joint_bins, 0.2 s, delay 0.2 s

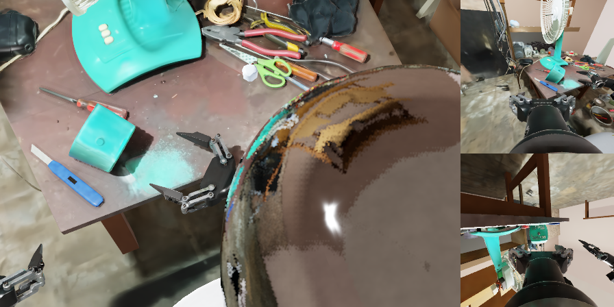R joints -28 47 -60 99 -140 -31 -14, 406 84 74, 60 80 1, -80 60 7, 103. L joints 110 -78 -73 -135 -19 33 39, 304 337 121, 80 -21 -56, -24 -97 1, 103. Camera -3 73 951, 40 -10 -91, -25 -97 0

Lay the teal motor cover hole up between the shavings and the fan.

128 128 128 128 128 128 128 255 128 128 128 128 128 128 128 255
